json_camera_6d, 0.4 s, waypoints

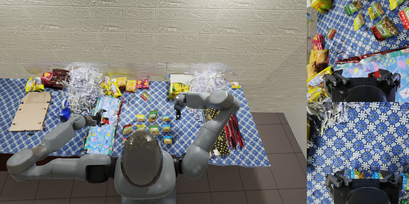R 192 113 1352, -6 47 88, 9 88 -47, 96. L -384 124 1290, 39 -4 92, -15 98 11, 98. Camera 1339, 1 -48 -88
{"right": {"position": [0.192, 0.113, 1.352], "rotation": [0.994, -0.046, 0.094, 0.085, 0.879, -0.469], "gripper": 0.096}, "left": {"position": [-0.384, 0.124, 1.290], "rotation": [0.906, 0.182, -0.382, -0.154, 0.983, 0.105], "gripper": 0.098}}

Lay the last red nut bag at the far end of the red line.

{"right": {"position": [0.241, 0.113, 1.331], "rotation": [0.996, -0.069, 0.051, 0.085, 0.893, -0.442], "gripper": 0.101}, "left": {"position": [-0.360, 0.115, 1.299], "rotation": [0.909, 0.031, -0.416, -0.012, 0.999, 0.047], "gripper": 0.093}}
